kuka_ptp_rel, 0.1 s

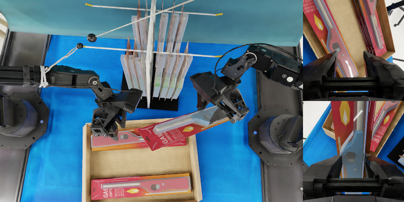R joints -26 -16 26 38 80 -66, 9 -165 249, -51 30 -80, 76 59 -26, 36. L joints 14 1 31 -47 56 50, -35 89 145, -55 -32 -77, -83 24 50, 50. Camera -141 -16 916, 27 1 -96, 6 -100 1

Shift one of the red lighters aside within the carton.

R: PTP_REL {A1 -3.44, A2 -0.67, A3 1.05, A4 1.65, A5 1.33, A6 -3.54}
R: GRIP(0.0)
L: PTP_REL {A1 -1.11, A2 0.19, A3 -1.10, A4 2.34, A5 0.36, A6 -3.23}
L: GRIP(49.8)
